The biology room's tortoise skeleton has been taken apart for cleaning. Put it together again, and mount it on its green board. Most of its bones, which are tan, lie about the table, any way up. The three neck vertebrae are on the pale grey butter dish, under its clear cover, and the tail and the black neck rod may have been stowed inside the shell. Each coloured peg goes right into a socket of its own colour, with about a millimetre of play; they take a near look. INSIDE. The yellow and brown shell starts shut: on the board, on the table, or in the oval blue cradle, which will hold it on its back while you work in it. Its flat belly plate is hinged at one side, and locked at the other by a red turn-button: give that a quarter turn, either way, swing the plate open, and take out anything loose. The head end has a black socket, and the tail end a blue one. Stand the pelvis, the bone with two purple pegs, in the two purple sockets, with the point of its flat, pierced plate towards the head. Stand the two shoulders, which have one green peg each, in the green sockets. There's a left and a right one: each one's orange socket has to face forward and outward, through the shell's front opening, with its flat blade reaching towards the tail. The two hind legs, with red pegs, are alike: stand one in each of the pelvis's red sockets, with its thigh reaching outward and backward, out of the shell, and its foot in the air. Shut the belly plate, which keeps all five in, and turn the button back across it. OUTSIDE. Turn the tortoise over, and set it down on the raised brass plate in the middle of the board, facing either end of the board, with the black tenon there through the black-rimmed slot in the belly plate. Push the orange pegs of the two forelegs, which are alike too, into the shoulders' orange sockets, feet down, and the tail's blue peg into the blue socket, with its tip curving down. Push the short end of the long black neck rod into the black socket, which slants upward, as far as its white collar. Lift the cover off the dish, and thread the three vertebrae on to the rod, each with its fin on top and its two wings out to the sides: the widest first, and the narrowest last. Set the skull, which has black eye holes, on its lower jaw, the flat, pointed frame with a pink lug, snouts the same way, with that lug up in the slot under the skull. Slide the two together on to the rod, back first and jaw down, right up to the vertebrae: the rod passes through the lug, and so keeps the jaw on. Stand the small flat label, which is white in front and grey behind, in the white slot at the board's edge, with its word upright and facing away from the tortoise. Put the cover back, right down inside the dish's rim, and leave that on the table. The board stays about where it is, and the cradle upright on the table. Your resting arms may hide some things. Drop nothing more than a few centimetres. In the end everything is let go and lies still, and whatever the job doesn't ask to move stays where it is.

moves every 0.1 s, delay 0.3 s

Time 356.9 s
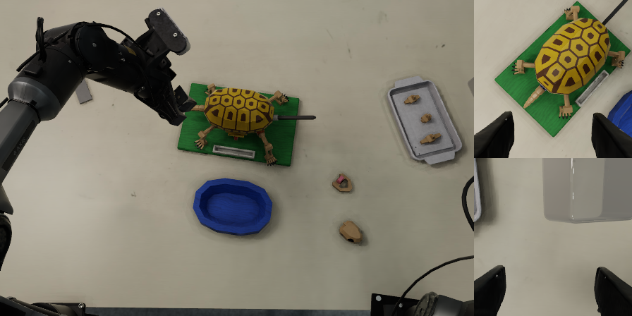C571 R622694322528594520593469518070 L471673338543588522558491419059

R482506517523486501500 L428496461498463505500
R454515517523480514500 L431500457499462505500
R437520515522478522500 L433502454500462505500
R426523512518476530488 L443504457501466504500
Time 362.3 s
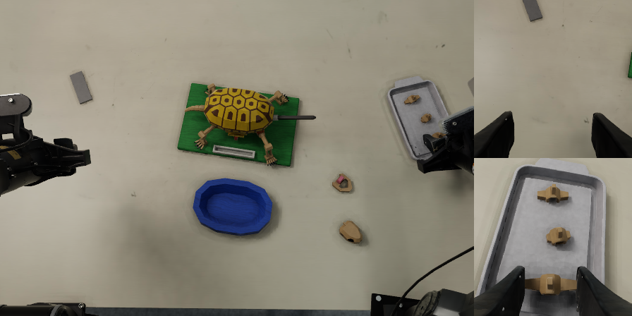C571 R591711336481573565593492537041 L430671313507588548599489504059

R515478525485500470500 L577509523507492472500
R498478517479498475500 L577511518507494474500
R474481507477493486500 L578511510511502482500
R457485500476486494500 L577512504515509490500
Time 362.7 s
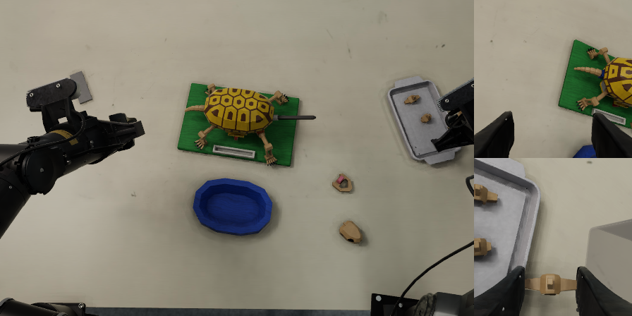C571 R603707345508577564584460537041 L450675323525579555593465508059

R438487496479480505500 L575511494515508489500
R428487495482476511500 L575511487511505482500
R422484496487474516500 L572511475505498472500
R421482496490473518500 L567511468501491466500
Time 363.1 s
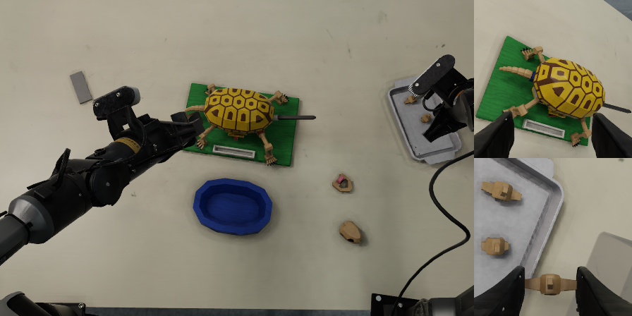C571 R596705346521590538570459559041 L478679327543564564583444501059

R421479496494472520500 L551509465499488467500
R421478496496472521500 L537507466499487469500
R424478495499472521500 L521504474500490478500
R426479494500473521500 L512503481501493484500
